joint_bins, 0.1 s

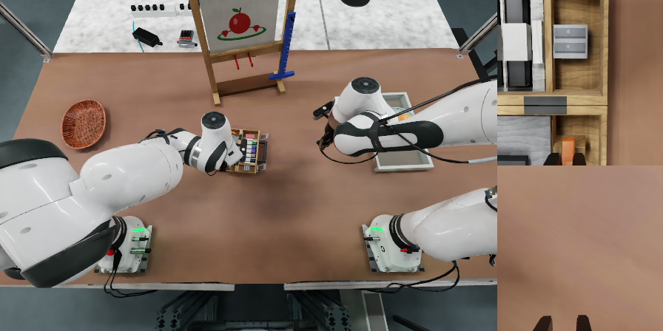R joints 27 -5 8 -152 2 147 -1, 343 -291 117, 0 -1 -100, 56 -83 0, 19. L joints 70 -28 -128 -136 -42 147 69, 294 126 45, 0 -1 -100, -99 10 0, 12. Camera -58 18 928, 36 1 -93, 0 -100 -1

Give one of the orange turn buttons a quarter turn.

128 128 128 128 128 128 128 57 128 127 129 129 127 126 124 32
